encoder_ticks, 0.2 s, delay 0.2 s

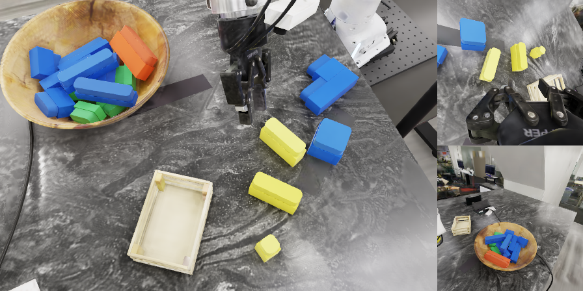R joints 26 -22 -10 -150 46 139 36, 422 217 148, 12 60 -79, 77 44 45, 57. Camera 631 489 685, -21 -40 -89, -89 46 0
2348,1801,1932,337,2572,3634,2456,57

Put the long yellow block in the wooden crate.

2265,1791,2092,369,2326,3534,2886,58
